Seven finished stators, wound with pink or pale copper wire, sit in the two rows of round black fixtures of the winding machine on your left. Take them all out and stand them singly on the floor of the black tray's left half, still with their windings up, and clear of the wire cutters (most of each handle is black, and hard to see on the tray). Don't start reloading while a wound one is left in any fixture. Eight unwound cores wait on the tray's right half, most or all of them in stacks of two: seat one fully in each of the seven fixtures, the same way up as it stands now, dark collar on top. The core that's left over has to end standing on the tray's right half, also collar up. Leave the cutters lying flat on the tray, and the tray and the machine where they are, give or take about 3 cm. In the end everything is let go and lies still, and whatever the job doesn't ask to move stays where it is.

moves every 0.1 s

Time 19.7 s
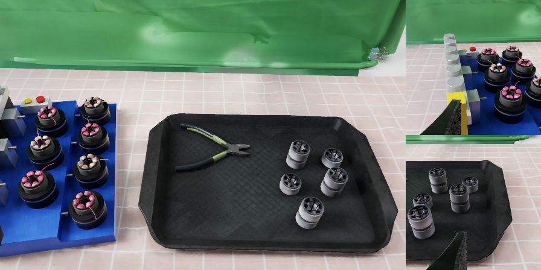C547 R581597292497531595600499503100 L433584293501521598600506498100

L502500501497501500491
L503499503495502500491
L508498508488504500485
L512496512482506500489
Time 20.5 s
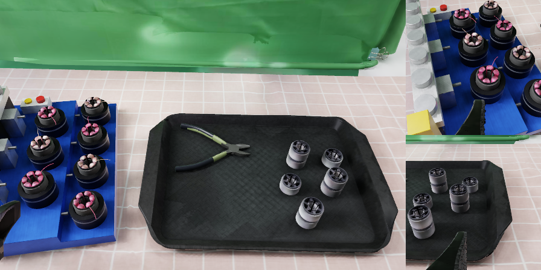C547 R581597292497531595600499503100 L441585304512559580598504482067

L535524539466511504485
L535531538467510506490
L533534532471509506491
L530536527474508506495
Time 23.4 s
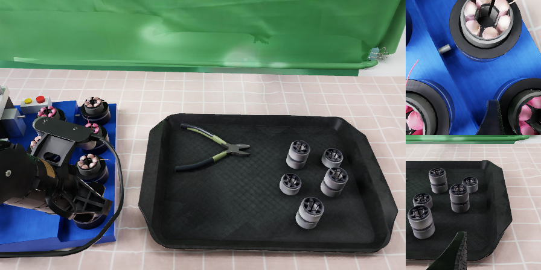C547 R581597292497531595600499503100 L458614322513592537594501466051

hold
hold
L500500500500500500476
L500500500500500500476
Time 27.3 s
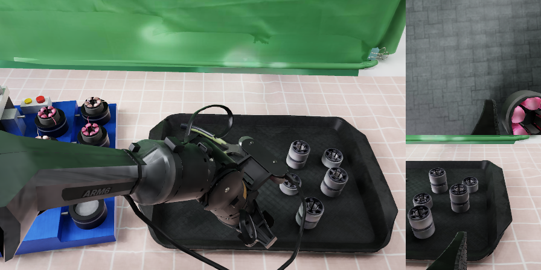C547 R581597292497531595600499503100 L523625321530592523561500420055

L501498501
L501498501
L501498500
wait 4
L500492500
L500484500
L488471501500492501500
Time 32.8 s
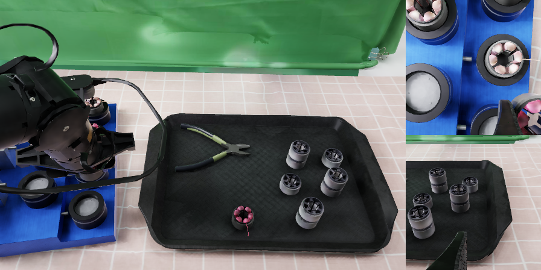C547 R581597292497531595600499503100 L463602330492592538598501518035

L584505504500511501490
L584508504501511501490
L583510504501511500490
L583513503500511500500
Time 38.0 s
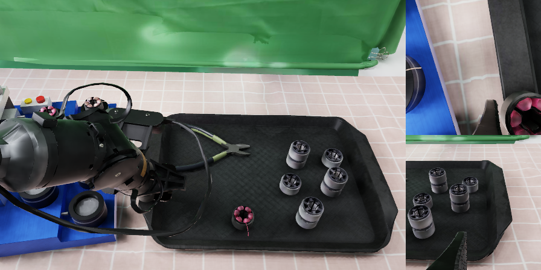C547 R581597292497531595600499503100 L481617331508591540598499481054

L499506500
L499505500
L499503500
hold
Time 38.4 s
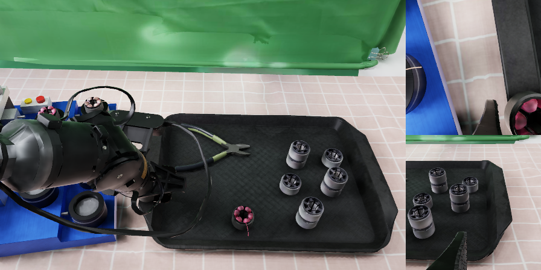C547 R581597292497531595600499503100 L480618331507592539598500481054

hold
hold
L500500500500500500473
L500500500500500500473
L500500500500500500485
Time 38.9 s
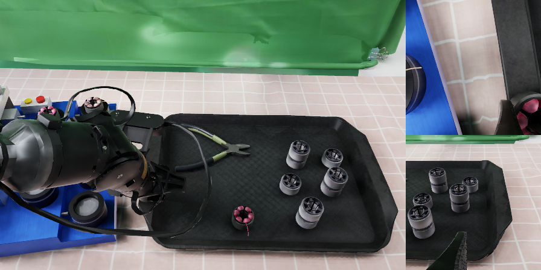C547 R581597292497531595600499503100 L480618331507592539598500481035

L500500500500500500493
L500500500500500500493
L500500500500500500493
L500492500
L500484500
L516475500
L532465502
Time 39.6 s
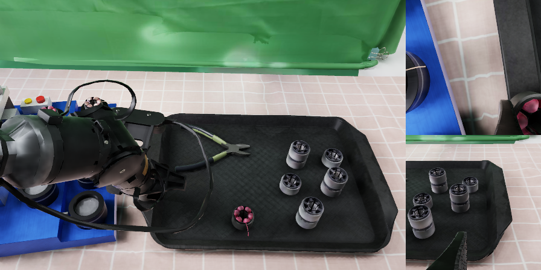C547 R581597292497531595600499503100 L481615331505592538598502481035

L558471504
L576483503
L579499501500500499490
L574505501
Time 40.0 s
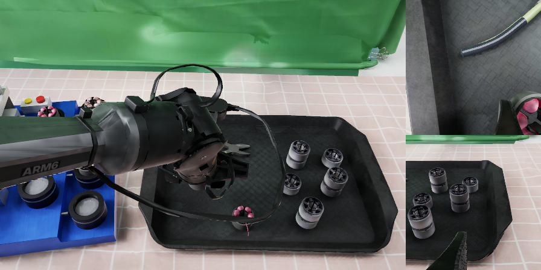C547 R581597292497531595600499503100 L505612333507592539598501480035

L556513502
L541520501501500501490
L522524501
L511525501
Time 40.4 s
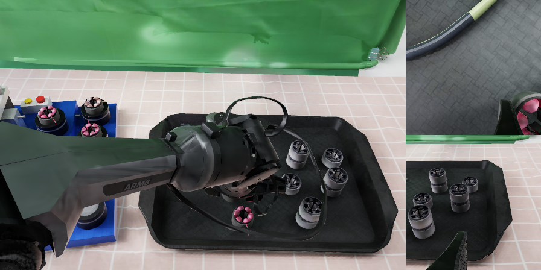C547 R581597292497531595600499503100 L516621333505592538598503481035

L507516502
L506509501
L505502500
L504501499
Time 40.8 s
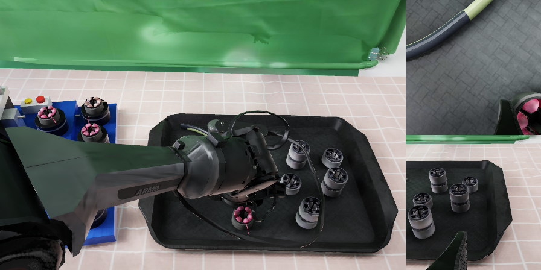C547 R581597292497531595600499503100 L517624334506592540598502481035

L501501499500502499522
L500501501500502500522
L500501501500501500515
hold
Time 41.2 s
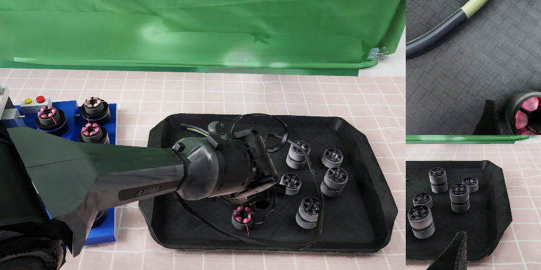C547 R581597292497531595600499503100 L517625334506592540598502480055

hold
L501498500
L501498500
L500498500
L501498500
L501498500
hold
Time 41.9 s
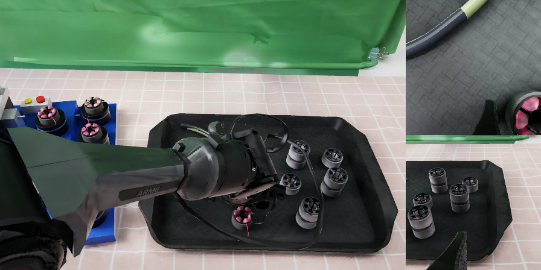C547 R581597292497531595600499503100 L517625334506592540598502480055

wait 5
L500490500
L500482500
L486468502
L472457503500501500500
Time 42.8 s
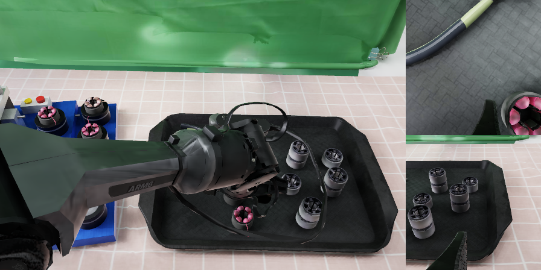C547 R581597292497531595600499503100 L517619335508591540598501479055

L447459506
L427469506499501501500
L415480506498501502500
L415484507498502500500
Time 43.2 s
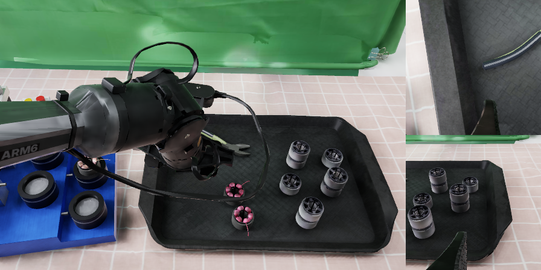C547 R581597292497531595600499503100 L493608337507592539598502478055

L419486507499503499500
L423488507500503499500
L430494507501503499500
L436500506501503499500
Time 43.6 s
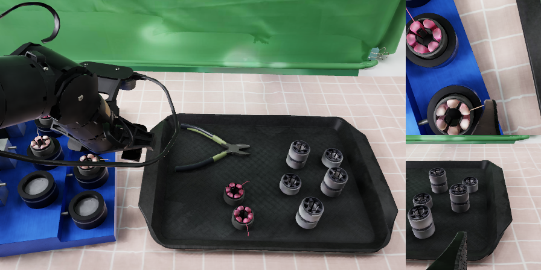C547 R581597292497531595600499503100 L467604340508592538597501476055

L451511504501503499500
L462519503
L479525502
L492527501
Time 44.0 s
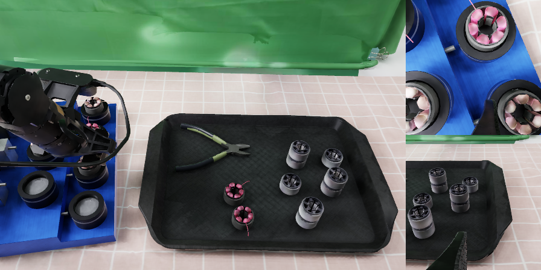C547 R581597292497531595600499503100 L455608341510592538597501474055

L498525500
L500521499
L500514499
L499509499
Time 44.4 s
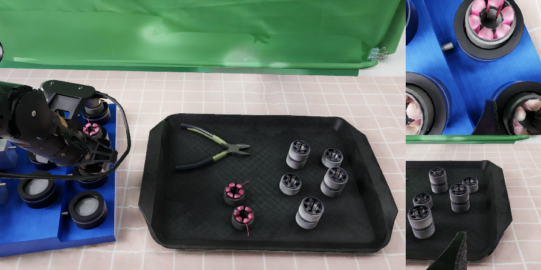C547 R581597292497531595600499503100 L455613341510592539596500473055

L499507499
L499506498
L499506498
L499506498
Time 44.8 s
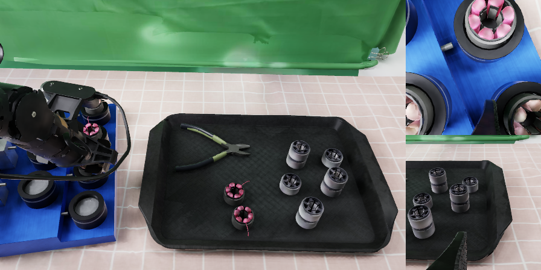C547 R581597292497531595600499503100 L455614341510592539596500473055

L500505498
L500503499
hold
hold
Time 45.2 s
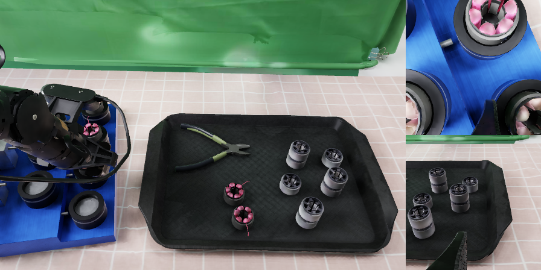C547 R581597292497531595600499503100 L455615341510592538596500474055

hold
L500500500499500500472
L500500500499500500472
L500500500500500500483
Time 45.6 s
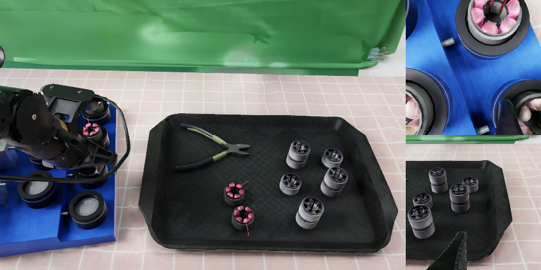C547 R581597292497531595600499503100 L455615341510592538597500474035

L500500500500500500493
L501500500500501500493
L501500500500501500493
L501492499
L500485500
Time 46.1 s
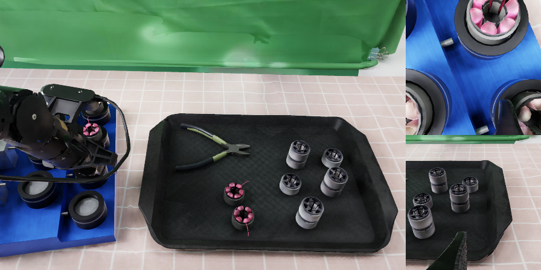C547 R581597292497531595600499503100 L455615341510592538597500474035

L513475495500508500490
L526466491500516500490
L547471483501526500490
L563481479502532500490
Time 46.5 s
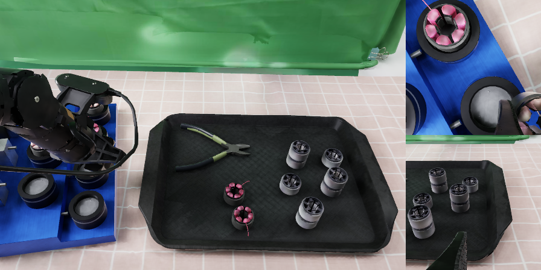C547 R581597292497531595600499503100 L464609337516593533590500457035

L571491476502534499490
L573495476502535499490
L572500476502535499490
L572505476502535499490
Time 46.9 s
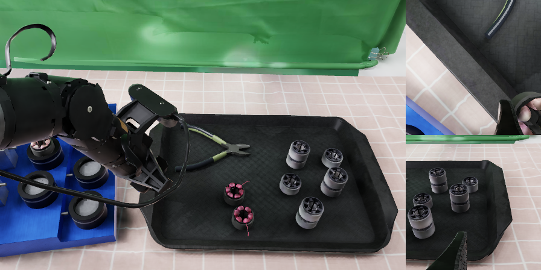C547 R581597292497531595600499503100 L488609329529592525567499426035

L569509476501534499490
L566509478501532499490
L551516483501529499490
L538524487501526499490
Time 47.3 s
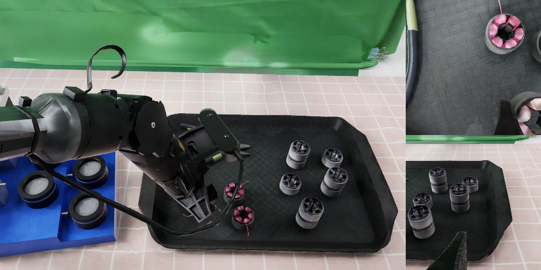C547 R581597292497531595600499503100 L506614323535592515541499409035

L521527493501520499490
L512526498502515499490
L507517502503508498490
L504511503502503498490
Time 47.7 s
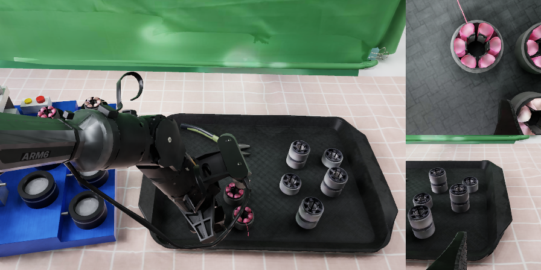C547 R581597292497531595600499503100 L511624320538592507522498402035

L502505503
L501501502
L499499502501500499522
L498500503501500500522
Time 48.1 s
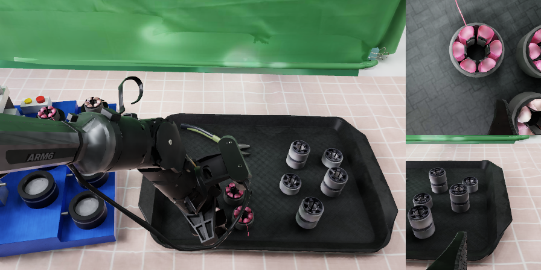C547 R581597292497531595600499503100 L512625321539592507521498402047

L498500503501500500515
L498500503
L498500502
L498500502
L498500502
L499500502
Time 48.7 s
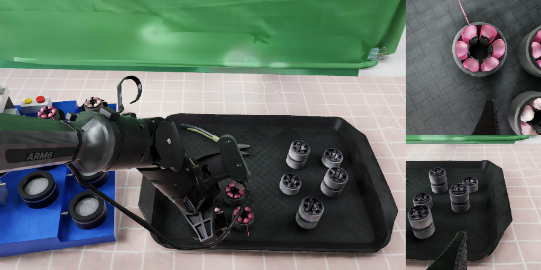C547 R581597292497531595600499503100 L511625321539592507521499402055

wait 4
L499491500
L499483500
L488468504500489500500
L478455508500479499500
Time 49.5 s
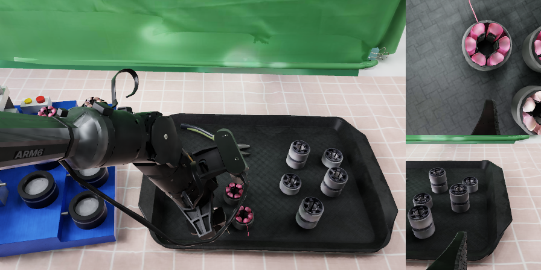C547 R581597292497531595600499503100 L510623322538592509524499403055

L461456515500469499500
L446466517499465500500
L437475518498463500500
L434478518498463500500
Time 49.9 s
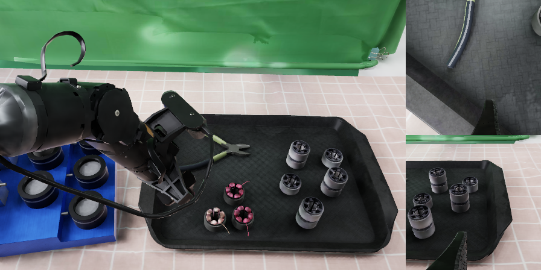C547 R581597292497531595600499503100 L492609329532592525561500421055

L434479519499463500500
L433480519499463501500
L433482519499463501500
L432484518499463501500
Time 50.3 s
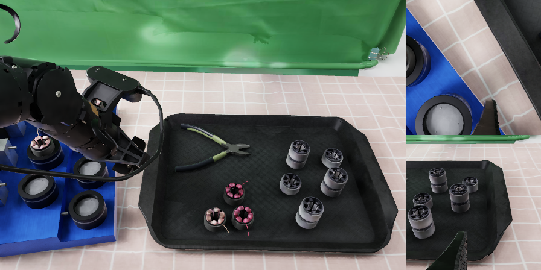C547 R581597292497531595600499503100 L470604337519592535588500453055

L432485518499463500500
L433484520500463500500
L435486521501463500500
L436490522501464500500
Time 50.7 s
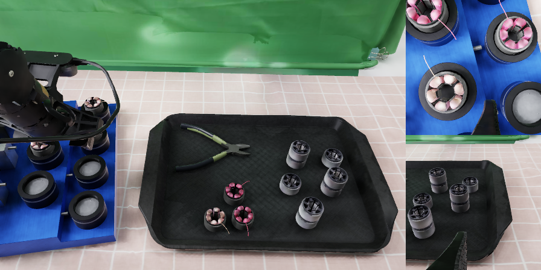C547 R581597292497531595600499503100 L447601343503592539600500493055

L446503518500468500500
L456514514500471500500
L474522508500481501500
L487524506501488501500
